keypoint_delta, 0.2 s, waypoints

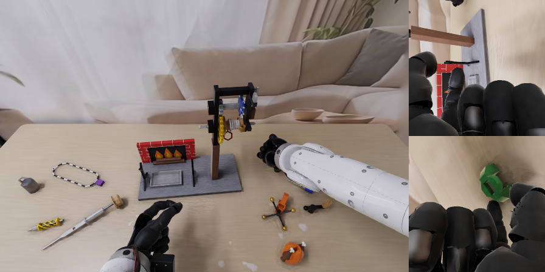R 240 603 453, 19 98 6, 29 0 -96, 23, tips -10 -135 200, 8 -164 201, -4 -123 119, -5 -129 104, 21 -117 97. L -69 476 231, 65 -15 75, -32 84 44, 26, tips -17 141 203, 4 168 192, -4 127 108, 4 136 94, 15 128 80. Camera 622, -1 72 70, 100 1 0

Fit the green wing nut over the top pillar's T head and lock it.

R501508500501500504503500496t500500500i500500500r500500500l500500500 L501500500501496498498504502t500500500
